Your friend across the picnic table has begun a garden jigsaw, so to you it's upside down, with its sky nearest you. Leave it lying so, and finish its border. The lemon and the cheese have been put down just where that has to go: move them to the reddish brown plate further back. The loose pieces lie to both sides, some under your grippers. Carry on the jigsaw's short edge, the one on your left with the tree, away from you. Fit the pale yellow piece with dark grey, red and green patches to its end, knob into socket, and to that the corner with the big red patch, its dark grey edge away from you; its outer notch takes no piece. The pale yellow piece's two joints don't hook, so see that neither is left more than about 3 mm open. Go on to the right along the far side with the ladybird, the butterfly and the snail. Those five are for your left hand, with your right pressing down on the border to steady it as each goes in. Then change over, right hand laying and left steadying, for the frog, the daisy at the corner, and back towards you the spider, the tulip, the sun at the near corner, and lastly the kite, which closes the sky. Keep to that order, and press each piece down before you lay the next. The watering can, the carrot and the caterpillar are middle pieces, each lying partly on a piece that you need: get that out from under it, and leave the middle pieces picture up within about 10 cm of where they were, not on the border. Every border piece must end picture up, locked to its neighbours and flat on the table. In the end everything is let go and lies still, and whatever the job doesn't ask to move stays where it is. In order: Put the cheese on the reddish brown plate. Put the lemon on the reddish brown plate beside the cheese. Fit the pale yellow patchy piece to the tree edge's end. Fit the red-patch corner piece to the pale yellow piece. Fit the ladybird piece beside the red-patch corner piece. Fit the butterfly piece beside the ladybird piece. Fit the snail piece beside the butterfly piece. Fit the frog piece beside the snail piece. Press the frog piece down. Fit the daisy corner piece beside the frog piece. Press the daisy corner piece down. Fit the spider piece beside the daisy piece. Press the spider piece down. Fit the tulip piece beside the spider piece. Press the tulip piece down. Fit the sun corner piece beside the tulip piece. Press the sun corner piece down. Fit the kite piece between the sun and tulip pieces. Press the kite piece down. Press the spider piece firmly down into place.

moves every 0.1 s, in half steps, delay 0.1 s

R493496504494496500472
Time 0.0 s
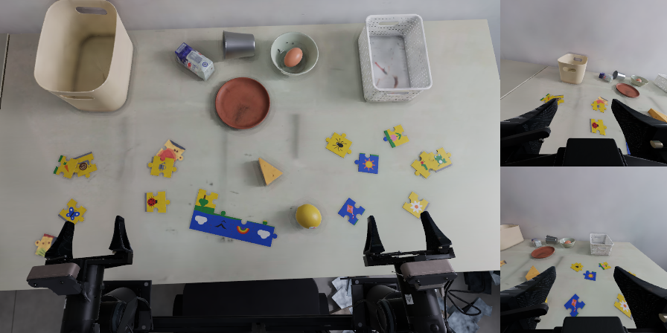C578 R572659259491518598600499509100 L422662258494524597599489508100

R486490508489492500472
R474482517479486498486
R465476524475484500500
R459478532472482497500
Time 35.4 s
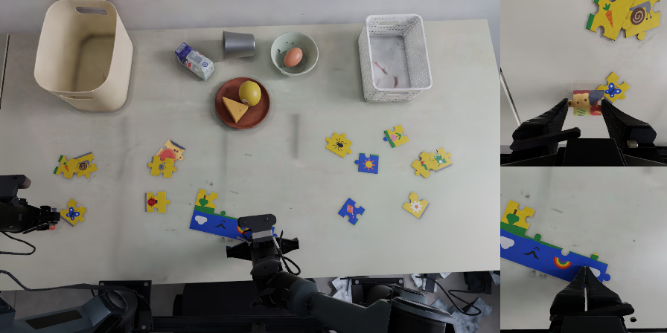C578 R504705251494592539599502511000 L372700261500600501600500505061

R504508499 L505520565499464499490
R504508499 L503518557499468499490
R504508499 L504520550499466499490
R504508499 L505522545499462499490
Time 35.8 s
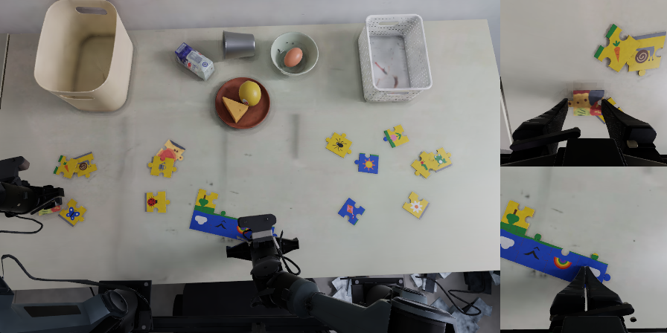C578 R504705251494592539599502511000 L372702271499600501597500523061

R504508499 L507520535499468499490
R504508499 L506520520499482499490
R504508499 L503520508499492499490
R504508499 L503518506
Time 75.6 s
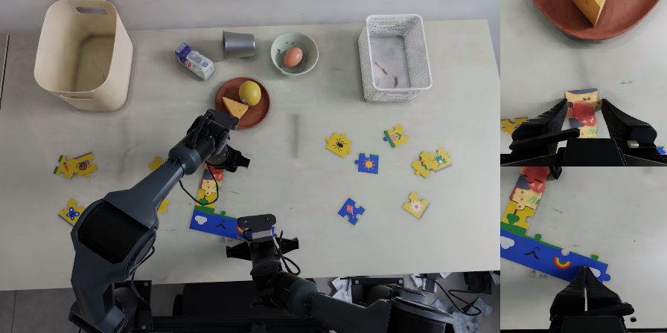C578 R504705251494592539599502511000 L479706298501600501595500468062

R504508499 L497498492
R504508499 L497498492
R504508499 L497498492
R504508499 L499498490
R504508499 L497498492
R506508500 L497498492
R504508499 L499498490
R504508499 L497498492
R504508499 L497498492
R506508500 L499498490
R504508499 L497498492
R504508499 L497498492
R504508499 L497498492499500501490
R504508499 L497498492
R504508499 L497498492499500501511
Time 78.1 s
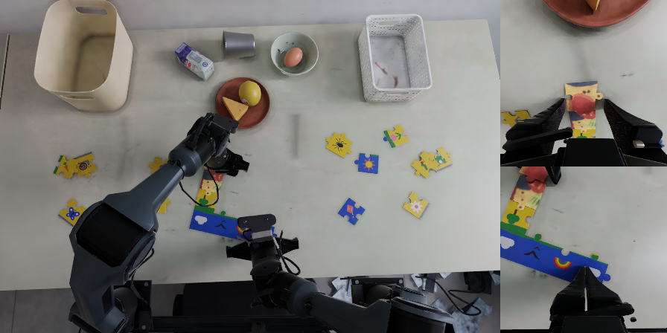C578 R504705251494592539599502511000 L478705294499600497595501468071

R506508500 L497486511507502496460
R506508500 L501492516507502496460
R504508499 L504494518507502496480
R504508499 L504492518507502496493
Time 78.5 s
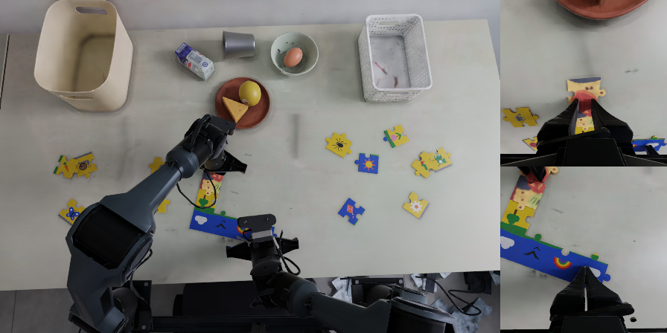C578 R504705251494592539599502511000 L477705293498600497595501469021

R504508499 L504492516507502496500
R504508499 L504492516507502496500
R504508499 L504492516507502496500
R504508499 L504490516507502496500
R504508499 L504490516507502496500
R506508500 L503496514506502497500
R506508500 L503504511
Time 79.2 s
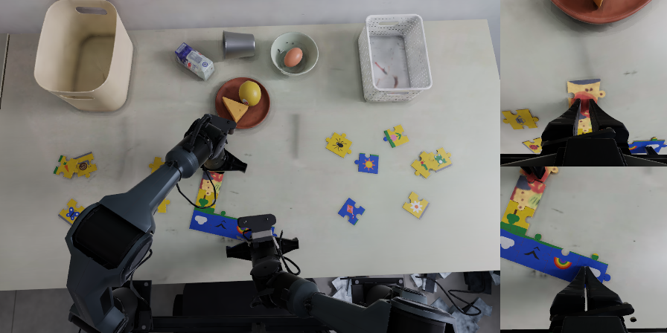C578 R504705251494592539599502511000 L477705294499600498595500468017

R504508499 L500508506
R504508499 L499514501
R504508499 L499514499
R504508499 L499512499
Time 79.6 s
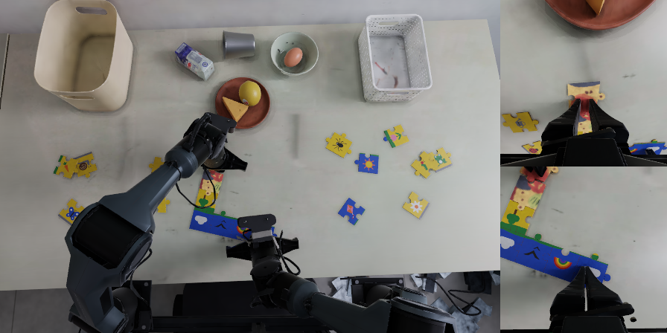C578 R504705251494592539599502511000 L478705295500600500595500468017

R504508499 L499512499
R504508499 L499512499
R504508499 L499512499
R506508500 L499512499
R506508500 L499512499
R504508499 L499512499
R504508499 L499512499
R504508499 L499512499
R504508499 L499512499
R504508499 L499512499
R504508499 L499512499
R504508499 L499512499
R506508500 L499486499
R506508500 L497462497
R504508499 L497462497
R504508499 L499462499
R504508499 L500468503500500500540
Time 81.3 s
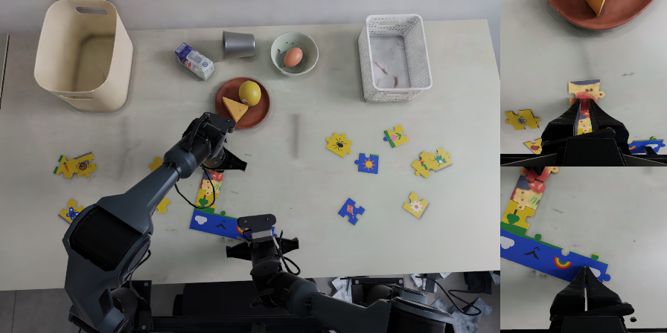C578 R504705251494592539599502511000 L477704295500600500595500468017

R504508499 L500474503501500499540
R504508499 L500476503501502499533
R504508499 L501478501501502499514
R504508499 L501480501500502500505
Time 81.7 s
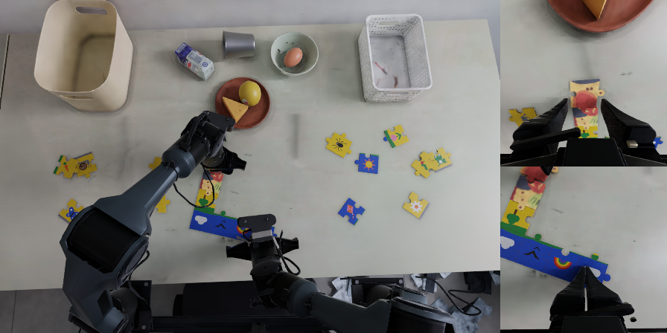C578 R504705251494592539599502511000 L477702295500600500595500468063

R504508499 L503482500
R504508499 L503484500
R504508499 L501488501
R506508500 L501494501
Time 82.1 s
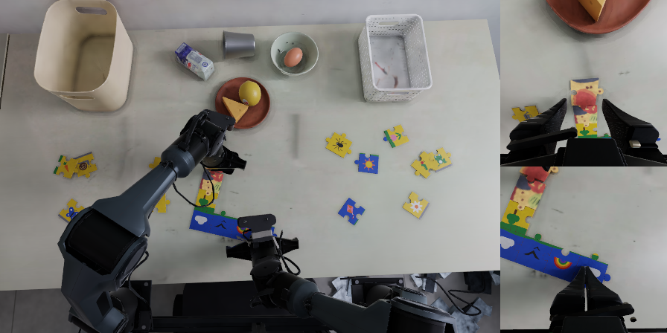C578 R504705251494592539599502511000 L477701295500600500595500468065

R504508499
R504508499
R504508499
R504508499
R504508499
R504508499
R504508499 L507512507500500500511
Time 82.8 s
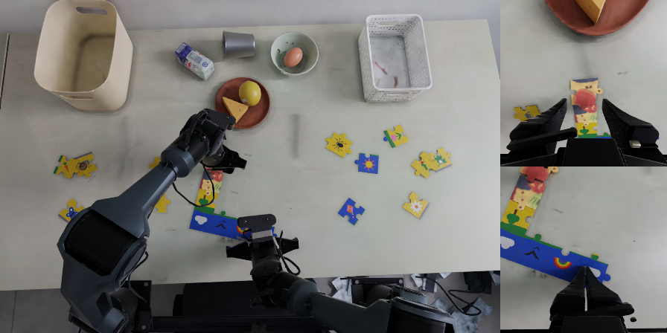C578 R504705251494592539599502511000 L477700295500600500595500467065

R506508500 L513526516500500500511
R506508500 L513534516500500500508
R504508499 L510540510
R504508499 L506534506
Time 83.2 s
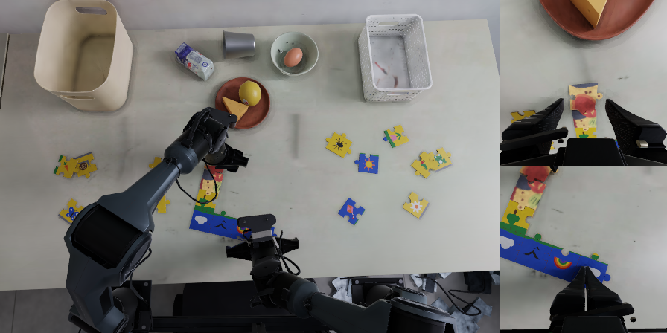C578 R504705251494592539599502511000 L478703297500600499595500467078

R504508499 L503526506499500501500
R504508499 L504520504
R504508499 L503518503
R504508499 L501514501
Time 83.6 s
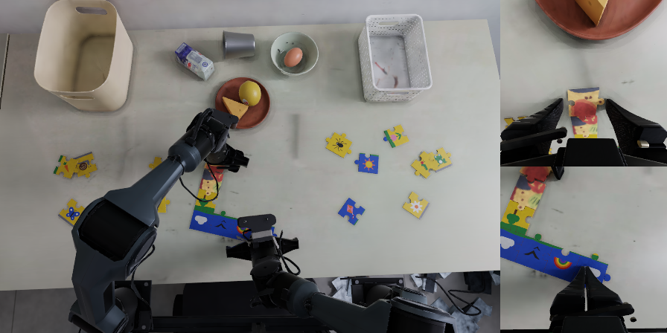C578 R504705251494592539599502511000 L478706298499600499595500467078

R504508499 L501512501
R504508499 L503510500
R504508499 L501510501
R504508499 L503510500500500500495
R504508499 L503510500500500500495
R504508499 L501510501500500500495
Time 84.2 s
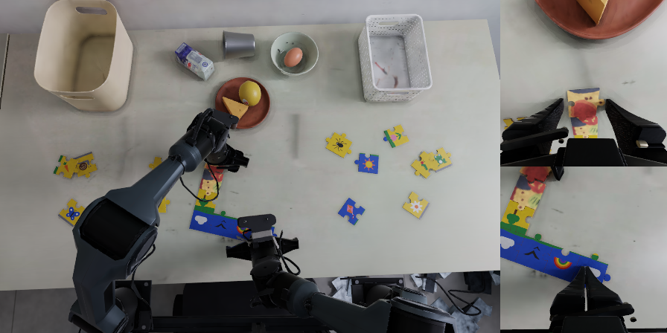C578 R504705251494592539599502511000 L478706298499600499595500467075

R504508499 L501508501500500500495
R506508500 L500508500500500500495
R504508499 L499508499500500500495
R504508499 L499508499500498500495
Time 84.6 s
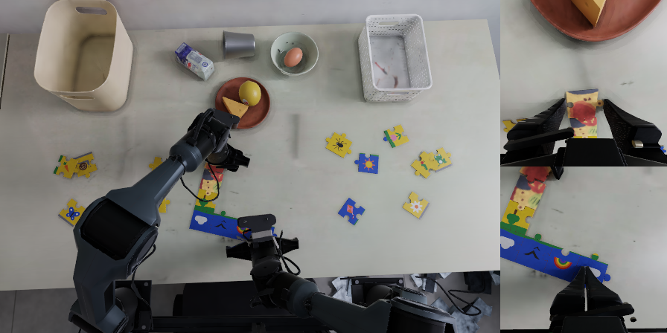C578 R504705251494592539599502511000 L479706298500600499594500467068

R504508499 L499508499499498501495
R504508499 L497508497499498501495
R504508499 L497506497499498501495
R506508500 L496506499499498501495
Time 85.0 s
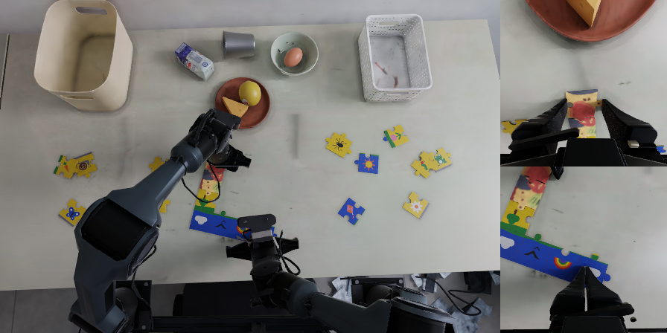C578 R504705251494592539599502511000 L480706298500600499594500466062

R506508500 L496506499499498501495
R504508499 L496506499499498501495
R504508499 L496506499499498501509
R504508499 L496506499
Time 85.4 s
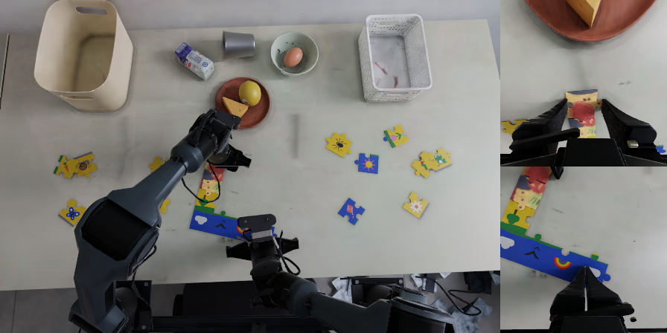C578 R504705251494592539599502511000 L480706298500600500594500466062

R504508499 L496492499
R504508499 L496478499501498499500
R504508499 L494466497
R504508499 L494454497
R504508499 L496456499
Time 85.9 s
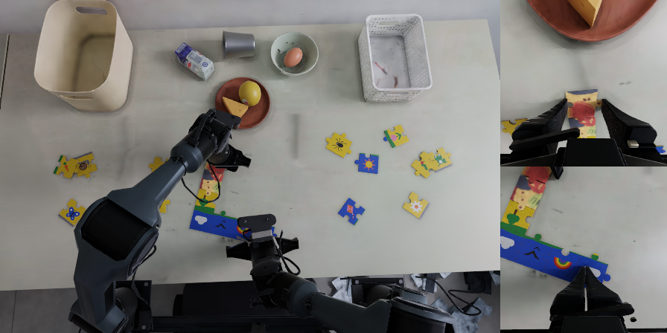C578 R504705251494592539599502511000 L480706298500600499594500467062

R504508499 L499460499
R504508499 L501466501
R504508499 L500468503
R506508500 L501468504
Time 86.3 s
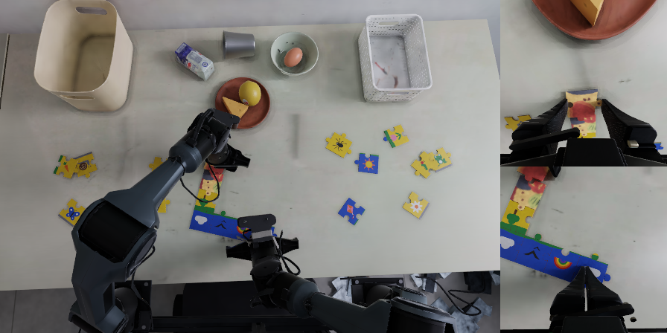C578 R504705251494592539599502511000 L479705297500600499594500467062

R504508499 L501468504
R504508499 L501474501
R504508499 L501484501
R506508500 L500492500
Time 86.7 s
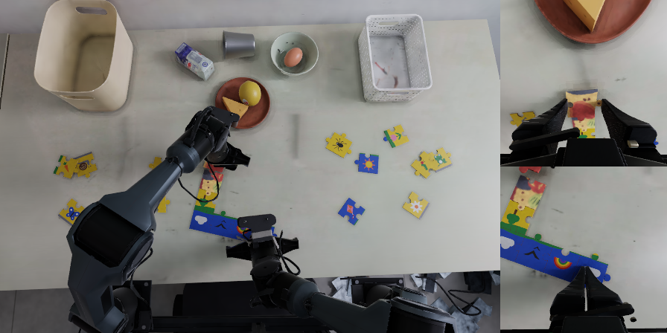C578 R504705251494592539599502511000 L479701298500600500594500467062

R506508500
R504508499
R506508497
R504508499
R504508499 L496504507
R506508500 L491506514
R504508499 L490508516
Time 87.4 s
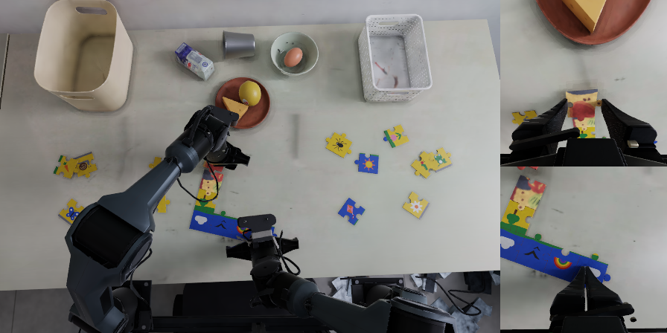C578 R504705251494592539599502511000 L479700298501600501595500467062

R504508499 L493510507
R504508499 L497512500
R504508499 L500514497
R504508499 L501516496
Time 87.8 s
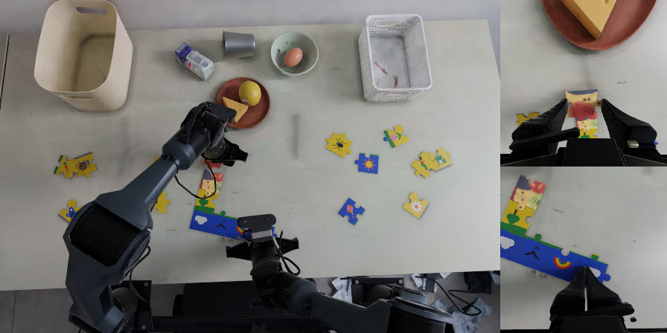C578 R504705251494592539599502511000 L478700300501600501595499468062

R506508500 L503518494
R504508499 L504518493
R504508499 L503518492
R504508499 L503518492
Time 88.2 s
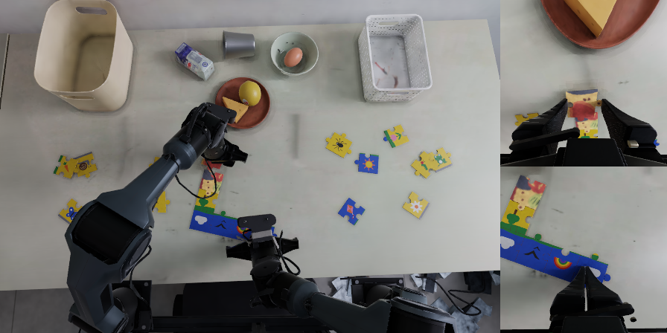C578 R504705251494592539599502511000 L478701300501600500595500468062

R506508500 L503518492
R504508499 L504518493
R504508499 L504518493
R504508499 L506516492
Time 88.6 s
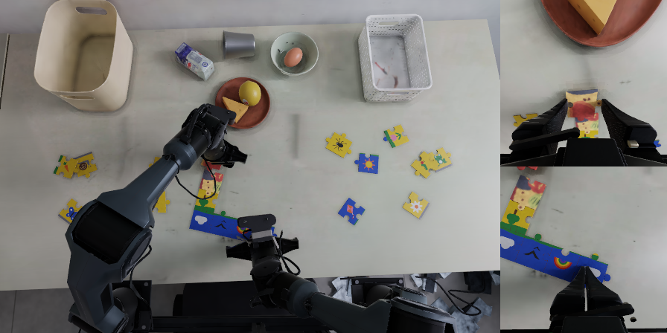C578 R504705251494592539599502511000 L478702299500600500595500468062

R504508499 L504514493
R504508499 L504514493
R504508499 L506512494
R504508499 L506512494
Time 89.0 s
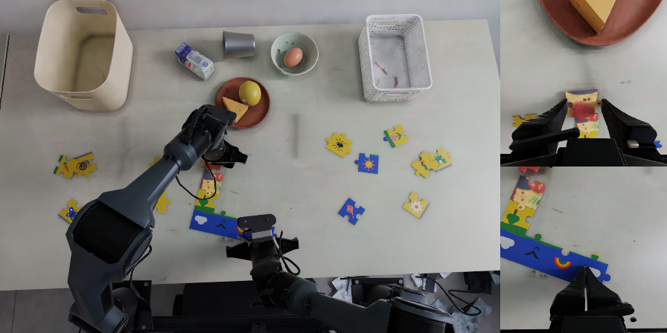C578 R504705251494592539599502511000 L478703299500600500595500468062

R506508500 L504510496
R506508500 L501506496
R504508499
R504508499
